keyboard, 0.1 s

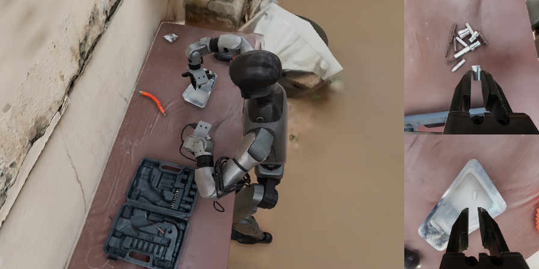R -15 1044 963, 8 98 -16, -93 2 -36, 13. L 7 1060 660, 20 87 45, 92 0 -40, 14. Camera 1119, 1 83 56, 100 -1 0

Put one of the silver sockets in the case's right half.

R> s9 x1 L> a11 r1 s10 q2 x14
